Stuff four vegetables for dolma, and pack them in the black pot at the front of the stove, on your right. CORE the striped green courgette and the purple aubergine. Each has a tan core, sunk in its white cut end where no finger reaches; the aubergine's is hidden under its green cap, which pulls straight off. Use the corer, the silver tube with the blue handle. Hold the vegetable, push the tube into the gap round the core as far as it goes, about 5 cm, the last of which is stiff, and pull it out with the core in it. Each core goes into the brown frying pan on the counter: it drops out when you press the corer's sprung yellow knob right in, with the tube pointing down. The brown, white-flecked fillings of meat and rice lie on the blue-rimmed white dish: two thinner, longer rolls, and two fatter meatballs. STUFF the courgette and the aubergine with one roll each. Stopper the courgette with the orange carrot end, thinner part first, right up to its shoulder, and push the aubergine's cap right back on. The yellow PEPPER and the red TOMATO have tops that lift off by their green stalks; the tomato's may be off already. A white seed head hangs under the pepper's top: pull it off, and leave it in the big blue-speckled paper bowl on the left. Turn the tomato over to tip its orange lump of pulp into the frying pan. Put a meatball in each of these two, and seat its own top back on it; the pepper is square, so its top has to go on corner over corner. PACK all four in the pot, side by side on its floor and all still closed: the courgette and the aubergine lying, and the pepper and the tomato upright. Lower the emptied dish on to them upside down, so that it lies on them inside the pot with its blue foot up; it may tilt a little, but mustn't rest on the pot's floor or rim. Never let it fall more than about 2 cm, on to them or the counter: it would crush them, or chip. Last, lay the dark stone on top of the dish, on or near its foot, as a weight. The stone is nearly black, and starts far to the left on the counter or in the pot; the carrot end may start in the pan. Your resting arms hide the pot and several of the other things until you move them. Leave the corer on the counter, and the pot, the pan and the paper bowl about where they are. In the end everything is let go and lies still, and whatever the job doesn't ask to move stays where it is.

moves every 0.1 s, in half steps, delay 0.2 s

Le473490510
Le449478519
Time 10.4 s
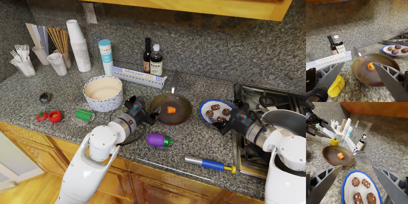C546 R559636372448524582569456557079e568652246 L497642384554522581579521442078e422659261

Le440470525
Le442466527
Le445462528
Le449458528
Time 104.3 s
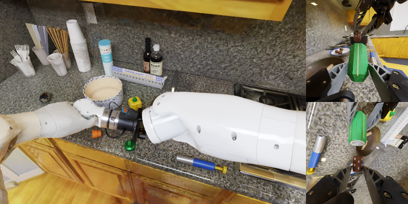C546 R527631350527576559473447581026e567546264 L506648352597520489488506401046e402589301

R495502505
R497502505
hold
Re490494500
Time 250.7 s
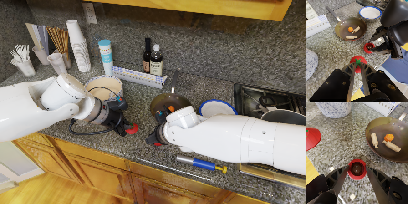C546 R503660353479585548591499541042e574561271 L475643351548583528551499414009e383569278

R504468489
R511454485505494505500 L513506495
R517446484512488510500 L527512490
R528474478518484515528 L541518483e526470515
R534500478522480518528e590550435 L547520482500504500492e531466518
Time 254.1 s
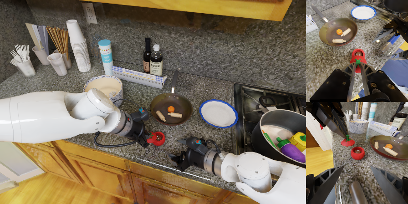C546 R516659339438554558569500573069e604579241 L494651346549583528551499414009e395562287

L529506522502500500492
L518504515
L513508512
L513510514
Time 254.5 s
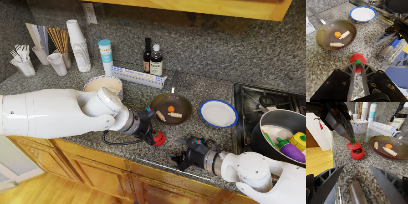C546 R516659339439553558569500573069e604579241 L499652348549583528550499414009e400561291

L513510512
L506512507
L501514504
L498516502
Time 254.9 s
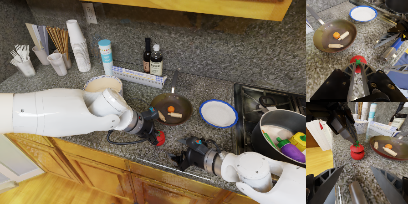C546 R516659339439553558569500573069e604579241 L502654350549582528550499414009e403561293

L497512503
L497510503
L497510503
L497510503
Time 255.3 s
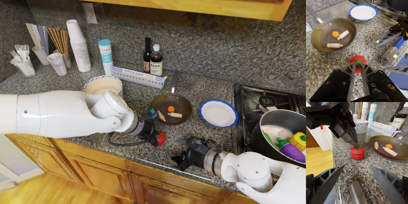C546 R516659339439553558569500573069e604579241 L502656350549582528550499414009e403562294

L497506503
L497502503
L497502503
L497502503
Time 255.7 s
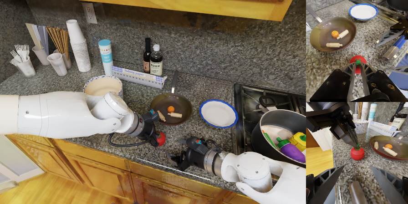C546 R516659339439553558569500573069e604579241 L502657350549582528550499414009e403562294

L497502503
L497502503
L497502503
hold
hold
hold
L498502500500500500522
L498502500500500500522
L500500498500500500515
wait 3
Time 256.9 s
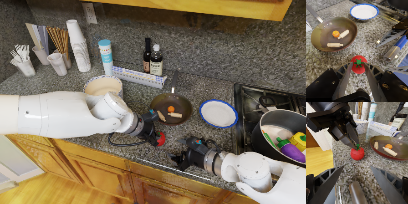C546 R516659339439553558569500573069e604579241 L502657351549582529551500414029e403562294

hold
L497486495
L492470493
L479450498506506501500
L467440499513512503500
R497500503498504498508 L454452506520516508495
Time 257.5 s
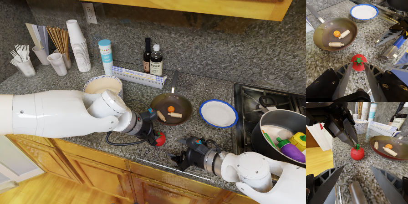C546 R516659339439553558569500573069e604579241 L499653350549583529549501413029e400561291

R493498504495508497508 L449466509525520511495
R481490508488516492500 L444474508525520511500
R475486509481522490500 L446474508525520511500
R465478510483524489500 L450476507523518509500
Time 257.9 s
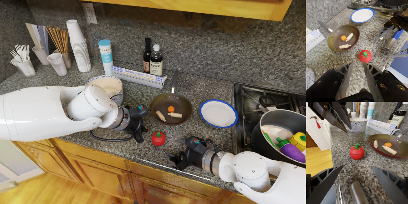C546 R516660340443557559573502568076e603578242 L489646352547581535538518409025e392561284

R468480511481524488500 L454478506521518510500
R465484508479524486500 L460478505520516508500
R468482513483524487500 L466480505518514506500
R477488509492512492500e469484537 L482488502509508502500
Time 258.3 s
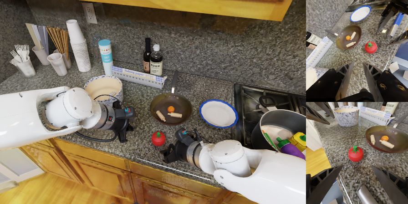C546 R512658341461571558585505552077e597572251 L478641354545578542523536409025e384564275

R482490510490512492500e469488535 L486488501509506502500
R484494510486520493500 L484488501511508504500
R475490509488516492500 L484490501509508502500
R487494505493508495500 L492492502504504501500
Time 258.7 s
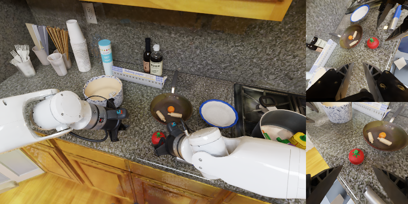C546 R508655343474579555592503540077e590567260 L473639354545576546516544412025e380567270

R490492508497506497500 L494492501504504501500
R493496506493510495500 L492492502505506503500
R487492507491512496500 L490492502504506501500
R490492508495508495500 L492492502504504501500
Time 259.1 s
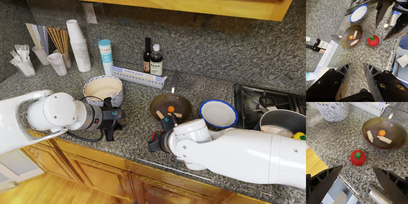C546 R506655343481583552595502533077e583564265 L471638355545575548511548413025e378569268

R491494506497506497500 L493492504504502501500
R493496504495508497500 L494492501506504501500
R495496505 L498496498
R497496505
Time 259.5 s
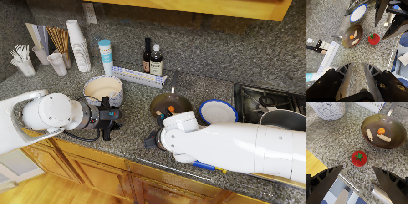C546 R504654344486586549596500527077e578562268 L469637355546574549509551415025e377571266

L502496500
L502496500
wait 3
R502508508
R503518516
R503538524
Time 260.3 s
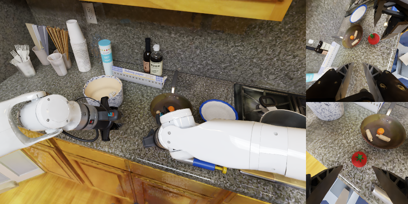C546 R504653345487586549597500525077e576562270 L468637355546574549508552415025e376572265

R502554526
R498552521
R497544515
R498532511
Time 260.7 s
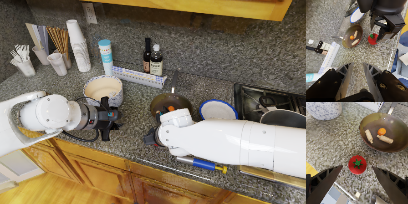C546 R504659350487586549597500525077e575565273 L468637355546574549508552415025e376572265

R499526506
R498516502498498500460
R500510500498498500460
R502506500500500500460
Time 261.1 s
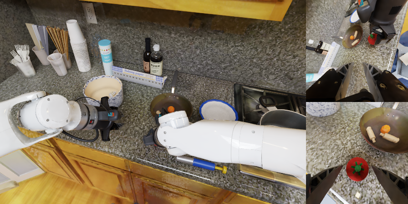C546 R503665352487586549597500526062e573567275 L468636355546574549508552415025e376572265

R502506500500500498460
R502506498500500498460
R502506498500500500460
R503490497
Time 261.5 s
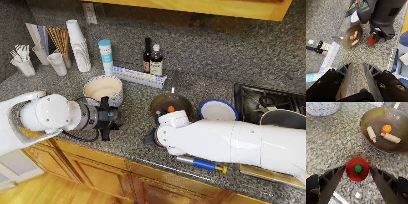C546 R503665353487586549597500526058e573567275 L468636355546574549508552415025e376572265

R503474495
R512448499
R523432503
R526436507e525486474
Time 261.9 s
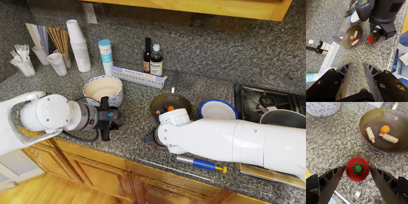C546 R504660352487587548597500526058e574566274 L468636355546574549508552415025e376572265

R534442505502504502490e529492473
R543446501
R550442503
R529460504
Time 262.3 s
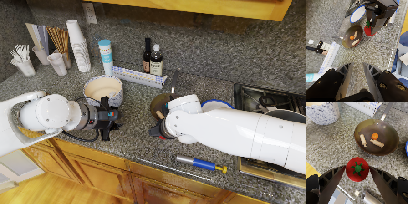C546 R512648352488587548597500525058e579562268 L468636355546574549508552415025e376572265

R529462504500504502490
R541456501
R549446508
R551450507502504502490
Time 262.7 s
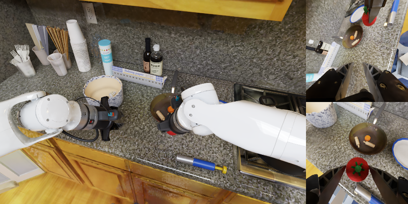C546 R518642352488587547597500524058e583560263 L468636355546574549508552415025e376572265

R555454507
R561458505502504502490
R565462506504506499490
R567470506 L517504502502502502500
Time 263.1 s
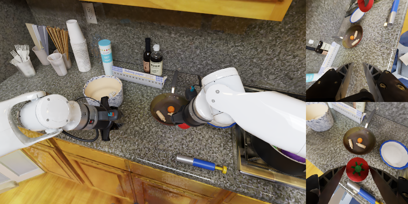C546 R528633352489587548597500523058e587559257 L468636355546574549508552415025e376572266

R569478506500504502490 L533508503505504503500
R571484507500506502490 L551516501507508505500
R573488507502506502490 L564522500508510507500
R570496503e516502472 L569524499508510507500
